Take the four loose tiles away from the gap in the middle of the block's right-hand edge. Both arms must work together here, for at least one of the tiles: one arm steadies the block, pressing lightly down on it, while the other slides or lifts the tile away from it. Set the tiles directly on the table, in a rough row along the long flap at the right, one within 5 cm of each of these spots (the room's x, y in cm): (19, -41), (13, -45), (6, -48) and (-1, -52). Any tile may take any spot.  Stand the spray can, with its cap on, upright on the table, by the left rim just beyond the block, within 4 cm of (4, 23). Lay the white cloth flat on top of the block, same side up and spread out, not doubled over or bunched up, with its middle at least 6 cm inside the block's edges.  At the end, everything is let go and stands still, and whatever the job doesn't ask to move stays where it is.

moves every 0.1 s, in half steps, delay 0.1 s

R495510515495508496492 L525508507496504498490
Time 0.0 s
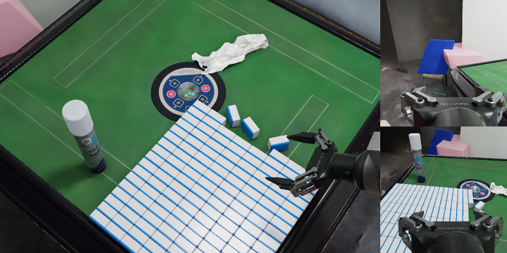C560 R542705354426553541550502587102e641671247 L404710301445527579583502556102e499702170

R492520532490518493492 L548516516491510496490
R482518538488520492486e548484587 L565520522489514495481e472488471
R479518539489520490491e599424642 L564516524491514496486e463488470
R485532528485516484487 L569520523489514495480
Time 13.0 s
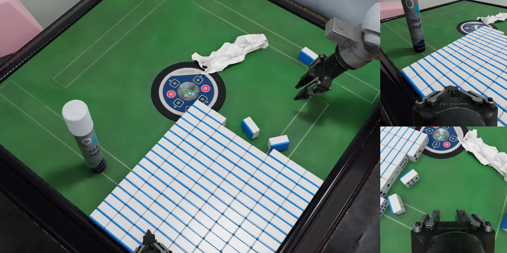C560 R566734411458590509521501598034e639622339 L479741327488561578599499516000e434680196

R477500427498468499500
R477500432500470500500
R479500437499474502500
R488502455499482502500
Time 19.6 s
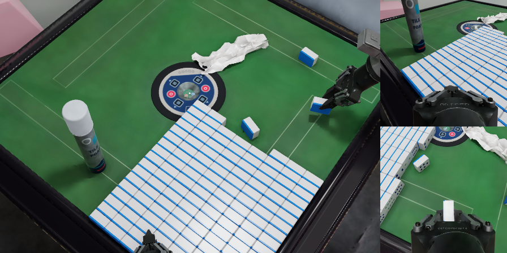C560 R582731404458590513532501595022e649618327 L479741327488561578599499516000e434680196

R565502544499530497490e500484500
R565504544499530497490
R564502543501530498490
R566502542501530498490
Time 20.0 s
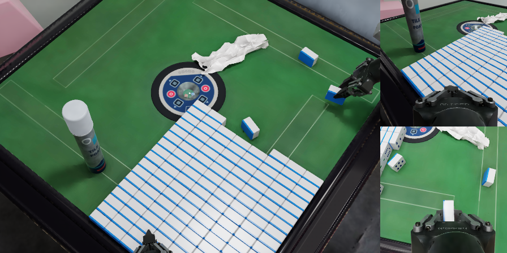C560 R593731413462590521551502586022e650616326 L479741327488561578599499516000e434680196

R565502541501530498490
R564502543501530498490
R560512541501528498490
R553520538501524498490
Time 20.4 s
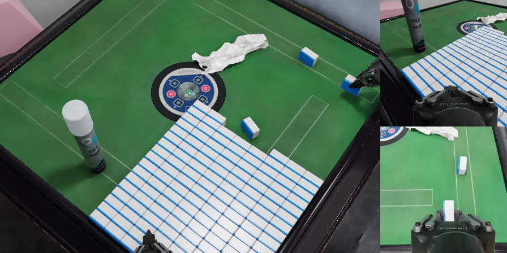C560 R604732419467590527565502576022e650616326 L479741327488561578599499516000e434680196

R534518522500516500490
R523522513500508500490
R517528510
R516530508
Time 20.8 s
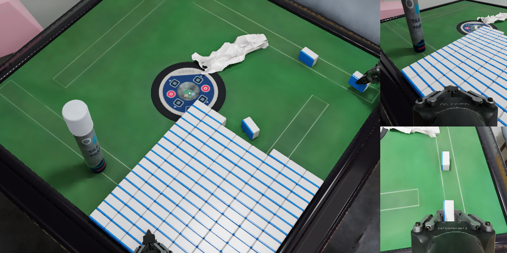C560 R609736424469590530572502569022e648617329 L479741327488561578599499516000e434680196

R515524505
R514520504
R510514502
R508512502
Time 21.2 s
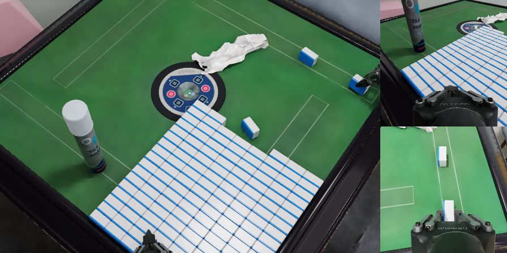C560 R610740425469590530572502569022e646618331 L479741327488561578599499516000e434680196

R506512501
R506514501
R508512502
R508510502
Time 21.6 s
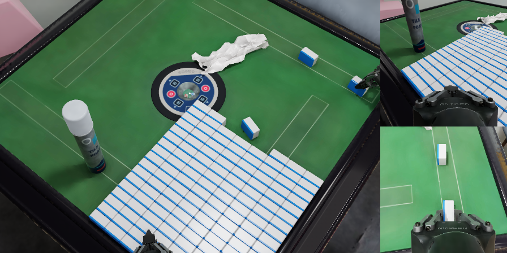C560 R611742425469590530572502569022e645619332 L479741327488561578599499516000e434680196

R508506502501500498514
R507504499501500498514
R505502498501500498511
R505500498
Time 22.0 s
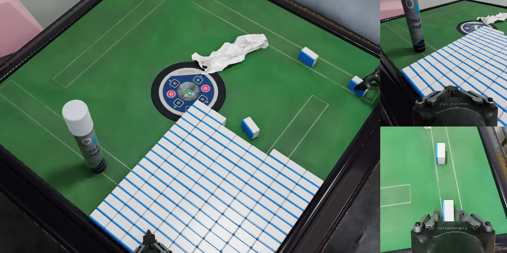C560 R611743425469590530572501569034e645619333 L479741327488561578599499516000e434680196

R507500499
R506500501
R506500501
R506500501
R504500500
R504500500
R506500501
R506500501
R506500501
R506500501
R506500501
R499474493
R491446487
R469444477
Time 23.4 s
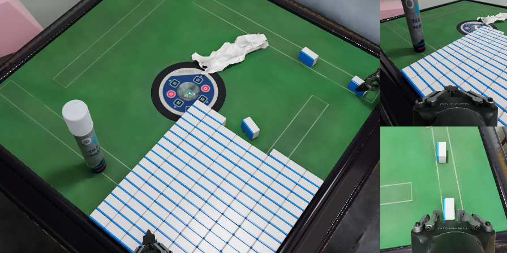C560 R612740424471591530572501569034e646618331 L479741327488561578599499516000e434680196

R452462466501496503500
R443486453499494502495
R443494453499496502495
R442500450499496502493
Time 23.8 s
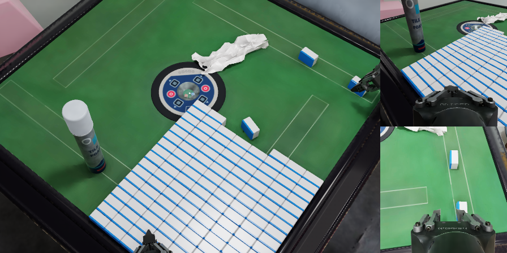C560 R602734416470591530571501570031e651615324 L479741327488561578599499516000e434680196

R443500451501496503495e503480493
R444500449499494502494e500480496
R449504445498494499500
R447502448500496500494
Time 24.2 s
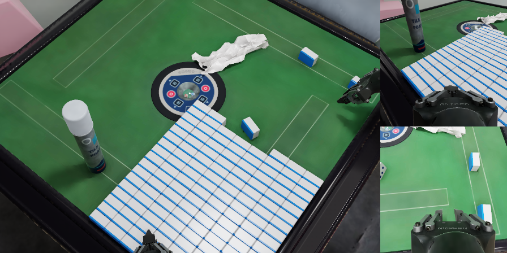C560 R593734408469590529569501572025e651613323 L479741327488561578599499516000e434680196

R446502446
R447504444497496501494
R446502446497494501500
R447502448499494502494e495486506
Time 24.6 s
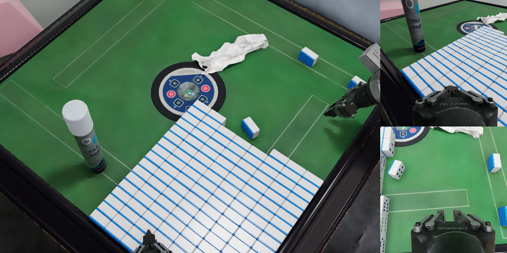C560 R583735398468590529568501574018e652612322 L479741327488561578599499516000e434680196

R447502448e493486510
R449504445498496499494
R444502445498494499500
R443502447499494502500
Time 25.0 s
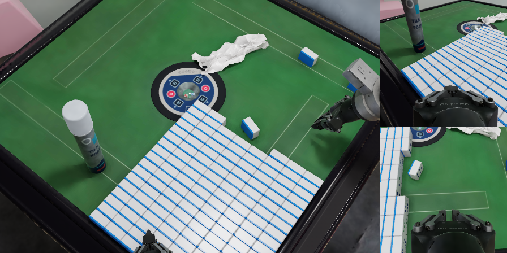C560 R574735389468590528566500575012e651610323 L479741327488561578599499516000e434680196

R443502447
R449504445497496501489
R451504448497494501489
R466502464498496499495
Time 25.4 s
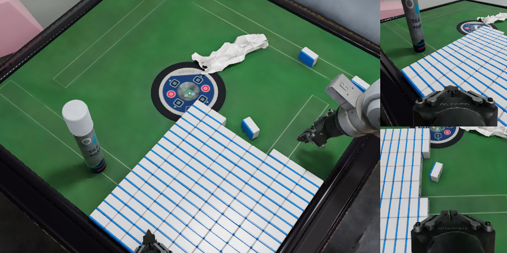C560 R562735379466590527564501577000e650612325 L479741327488561578599499516000e434680196

R472502471e491498515
R474502475500498500500e489496515
R476502476
R482502478
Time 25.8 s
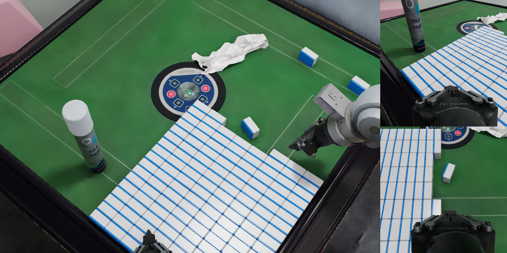C560 R558735375466590526563501578000e648612327 L479741327488561578599499516000e434680196

R483500483
R486502487499498502500
R490502489
R490502489
